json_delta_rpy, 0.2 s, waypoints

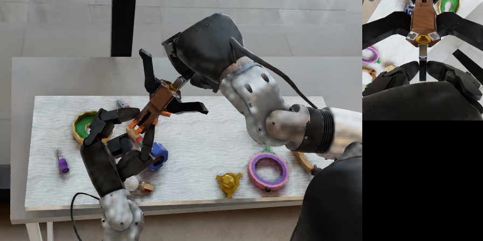R 360 72 265, 31 3 -95, 65 72 24, 10, tips -18 91 121, -16 109 113, -53 60 56. L 302 144 217, 58 -70 41, 66 71 27, 23, tips 2 67 127, 1 97 130, 42 40 58. Camera -135 202 780, 61 -16 -78, -8 -99 14

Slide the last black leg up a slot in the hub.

{"right": {"position": {"x": -1.0, "y": 3.8, "z": -5.6}, "rotation": {"roll": 0.0, "pitch": -0.1, "yaw": -0.1}, "grip": 0.00, "thumb": {"thumb_x": 0.0, "thumb_y": -0.1, "thumb_z": 0.0}, "index": {"index_x": 0.0, "index_y": 0.1, "index_z": 0.0}}, "left": {"position": {"x": 0.2, "y": 0.0, "z": -0.1}, "rotation": {"roll": -0.1, "pitch": 0.1, "yaw": 0.0}, "grip": 0.00, "thumb": {"thumb_x": 0.0, "thumb_y": 0.4, "thumb_z": -0.2}, "index": {"index_x": 0.2, "index_y": 0.6, "index_z": 0.2}}}
